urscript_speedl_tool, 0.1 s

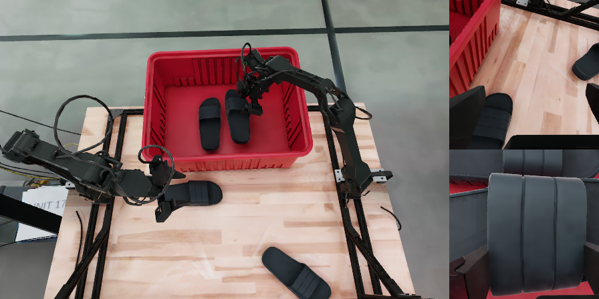R 61 928 631, -49 87 -8, -9 4 99, 60. L -121 755 234, 81 58 12, 26 -16 -95, 80. Camera 1033, -1 90 43, 100 1 0

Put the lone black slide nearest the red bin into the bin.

speedl(in_tool([0.000, 0.001, 0.004, 0.00, 0.00, 0.00]), a=5) # right
rq_move(192) # right
speedl(in_tool([0.000, 0.000, 0.000, 0.00, 0.00, 0.00]), a=5) # left
rq_move(0) # left
